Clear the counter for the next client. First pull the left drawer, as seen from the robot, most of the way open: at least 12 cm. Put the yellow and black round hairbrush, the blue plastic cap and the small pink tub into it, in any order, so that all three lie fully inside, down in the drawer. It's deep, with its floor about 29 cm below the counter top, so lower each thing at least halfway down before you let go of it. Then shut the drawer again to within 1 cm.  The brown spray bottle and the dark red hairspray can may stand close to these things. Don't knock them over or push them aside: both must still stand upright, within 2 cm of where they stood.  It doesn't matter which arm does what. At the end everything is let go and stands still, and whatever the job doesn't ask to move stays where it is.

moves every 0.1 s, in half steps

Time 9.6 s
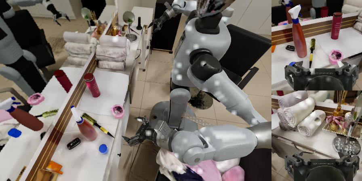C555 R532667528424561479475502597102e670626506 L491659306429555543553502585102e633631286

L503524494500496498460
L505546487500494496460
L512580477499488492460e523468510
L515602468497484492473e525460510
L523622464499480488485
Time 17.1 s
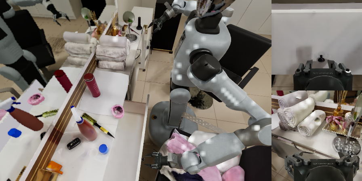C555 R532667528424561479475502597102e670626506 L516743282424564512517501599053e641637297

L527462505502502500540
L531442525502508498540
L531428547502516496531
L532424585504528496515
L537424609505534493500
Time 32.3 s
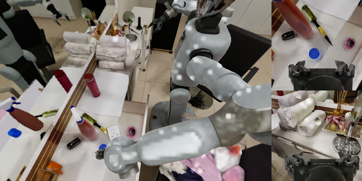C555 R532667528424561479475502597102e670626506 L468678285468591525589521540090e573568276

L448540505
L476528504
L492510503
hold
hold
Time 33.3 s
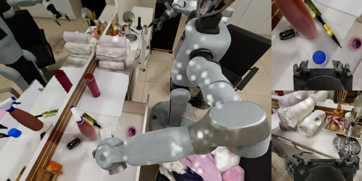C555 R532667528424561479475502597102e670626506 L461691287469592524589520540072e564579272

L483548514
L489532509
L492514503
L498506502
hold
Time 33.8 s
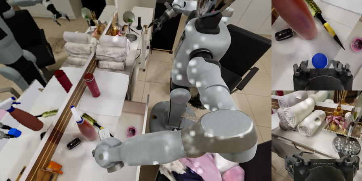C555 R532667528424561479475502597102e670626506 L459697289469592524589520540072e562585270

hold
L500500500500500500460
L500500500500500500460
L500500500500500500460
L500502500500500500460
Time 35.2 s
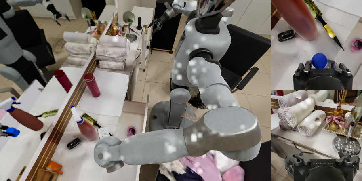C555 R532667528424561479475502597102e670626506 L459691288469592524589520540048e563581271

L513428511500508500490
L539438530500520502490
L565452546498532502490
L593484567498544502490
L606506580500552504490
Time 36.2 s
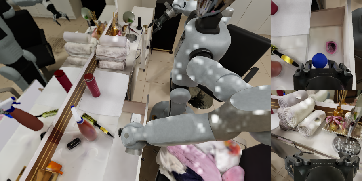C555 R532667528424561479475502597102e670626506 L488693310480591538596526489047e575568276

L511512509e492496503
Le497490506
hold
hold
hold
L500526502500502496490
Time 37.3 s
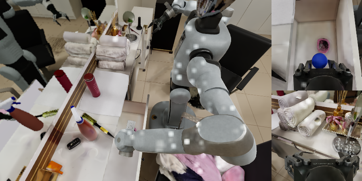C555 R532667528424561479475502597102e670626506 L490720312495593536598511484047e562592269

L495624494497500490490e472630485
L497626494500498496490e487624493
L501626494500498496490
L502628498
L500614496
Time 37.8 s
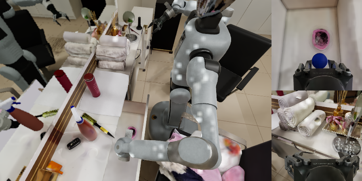C555 R532667528424561479475502597102e670626506 L490752312499594535598507483047e559623268

L501606494500498496490e514622523
L499576494e516598521
L502552496
L497522490
L498508498
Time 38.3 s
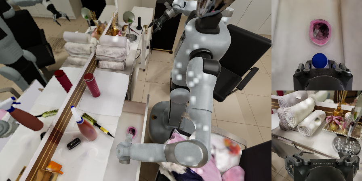C555 R532667528424561479475502597102e670626506 L490766311500594535599506484047e560639271

hold
hold
hold
L500494502500500500514
L500488502500500500514
L500464500500500500512
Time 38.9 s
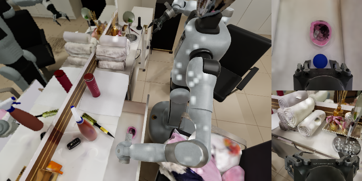C555 R532667528424561479475502597102e670626506 L490764312500593536599506484058e560637271

L500444496
L498408496498500502500
L500384502
L498368502498502504500
L501368506500502504500
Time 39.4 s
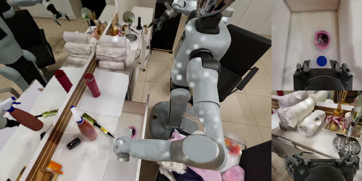C555 R532667528424561479475502597102e670626506 L489738311498593535599508485060e559610268

L507378505498500504500
L511386505498498502500e479332536
L527386511495482507500e497312557
L533382513489466511500
L556386523491454515500
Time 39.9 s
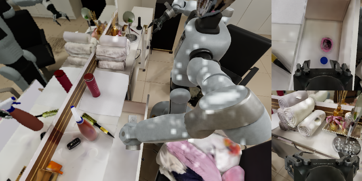C555 R532667528424561479475502597102e670626506 L491706312482594529598517504060e562568278

L559388532494446521500
L547406534496446518500
L528420536500450516500
L493438531499454512500
L466448527499454510500
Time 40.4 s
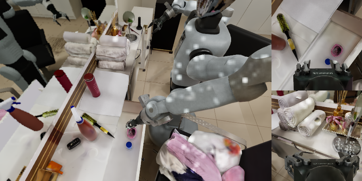C555 R532667528424561479475502597102e670626506 L494685317458590511581532549060e581549290

L426462529499454510500
L400474530499454510500
L380484532501456508500e381542471
L372488526501456508500e355530496
L377496516497462508500
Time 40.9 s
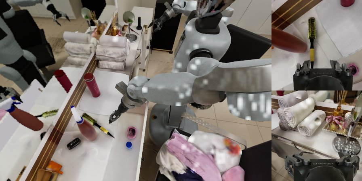C555 R532667528424561479475502597102e670626506 L467680323451586490551538577060e561558285

L387504517499466508500
L414520508499478506500e396492552
L436532500499488506500e420476562
L471524495
L494508497
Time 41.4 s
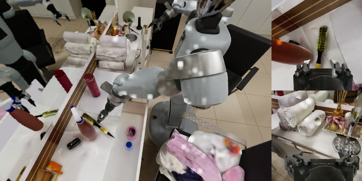C555 R532667528424561479475502597102e670626506 L452684324449584482537540584060e540559293

hold
hold
hold
L488518499500502500476
L476540496500502500476
L471556491500500498483e448512527
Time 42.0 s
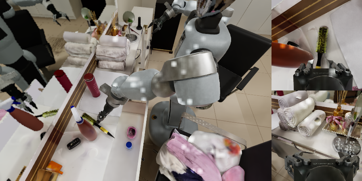C555 R532667528424561479475502597102e670626506 L448689324449584483538540583038e536561294

L467556489e447514529
L473542489
L481530490
L490514497
L496504498
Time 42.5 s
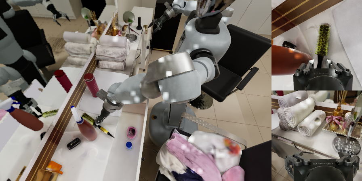C555 R532667528424561479475502597102e670626506 L444697322449584483538540583037e528564298

hold
hold
hold
L500500502500502500464
L500500502500502500464
L500502500500500500475
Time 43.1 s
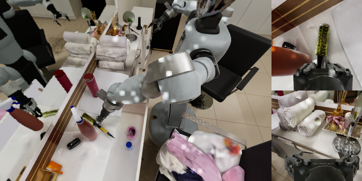C555 R532667528424561479475502597102e670626506 L444697323449584483538540583022e529564298

L500500500500500500479
L502500500500500500479
L502500500500500500479
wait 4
L500482498
L500464498
L504446504500502498490
L513438509500506498490
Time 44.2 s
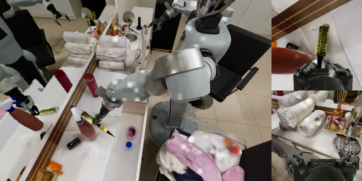C555 R532667528424561479475502597102e670626506 L444689323449585483539540583022e534560297

L538440520497518494490e549436525
L565450530495528488490e554424541
L574462521493534485490
L575470507493536485490
L566478476494538484490e566452522
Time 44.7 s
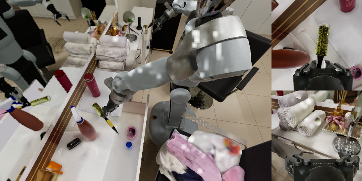C555 R532667528424561479475502597102e670626506 L460679327456589494565537566022e548547301

L558480454494540484490e563454528
L550488411493544487490
L544496389495548488490
L540508372495544488490
L534516370495544490490
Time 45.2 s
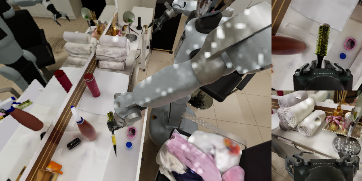C555 R532667528424561479475502597102e670626506 L473678305467594506591530529022e561543301

L530524371497544494490e514534454
L528526369497542494490e509542447
L524532373498540496490
L520532376498538498490
L517536404500528500490
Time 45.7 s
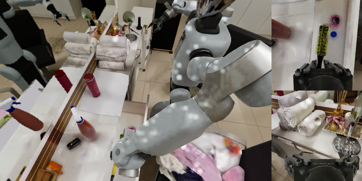C555 R532667528424561479475502597102e670626506 L481687276476596517596526491022e562552289

L509534429500518500490
L503520468500508500490
L498506484e507514487
L496498496e509506493
hold
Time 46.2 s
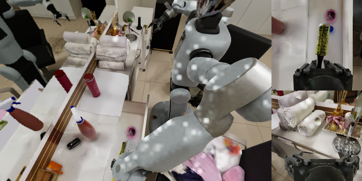C555 R532667528424561479475502597102e670626506 L482690269477595518595526485022e561558284

hold
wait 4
L500528500500500496490
L500556500497500492490
L502594502499502486490
L500614500498502484490
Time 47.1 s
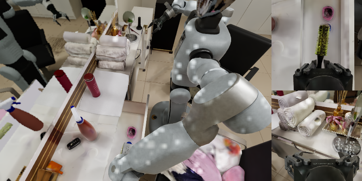C555 R532667528424561479475502597102e670626506 L482704269484597517597519484022e556568280

L500626498496500484490
L500622496496500484490
L498622498499500488490e492634455
L495622494499500494490e522658454
L494602497
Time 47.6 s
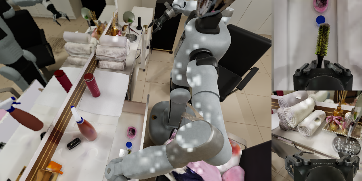C555 R532667528424561479475502597102e670626506 L483736269495599515598508482022e551598270

L496570496500496500490
L491572493e405490535
L498560496e401478540
L509572493495504494490
L506590495
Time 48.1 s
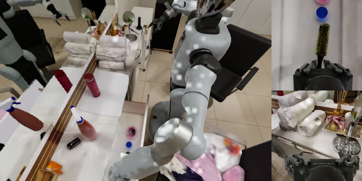C555 R532667528424561479475502597102e670626506 L482754269495599515598508484021e537605275

L502576498500502496490
L505552491
L497522494
L496506500
L496500502
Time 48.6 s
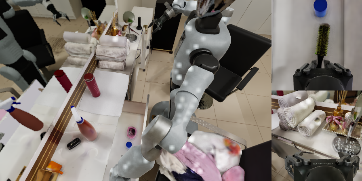C555 R532667528424561479475502597102e670626506 L483763268496599515599506484021e528611281

L496500504
L499500506
L499500506
L498500504
hold
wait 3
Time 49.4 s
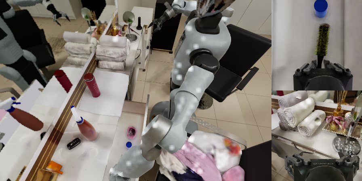C555 R532667528424561479475502597102e670626506 L482763269496599515598506484021e528610280

L500492500500500500514
L500486500500500500514
L502462498498500500512
L508442495
L502408502502498502500
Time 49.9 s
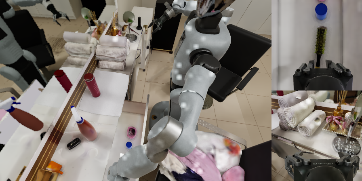C555 R532667528424561479475502597102e670626506 L482753268496599514598506483034e535605276

L502392502
L499428508
L494446517502500504500e558498478
L503444506e530464495
L502408504502500504500
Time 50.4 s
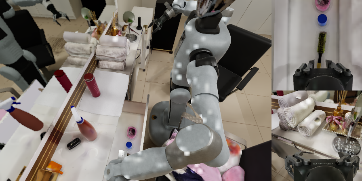C555 R532667528424561479475502597102e670626506 L481733269494599516598509484034e553597270

L510392499501494506500
L517392490499486506500
L550408497507466511500
L562406496510450521500
L579424490514440523500
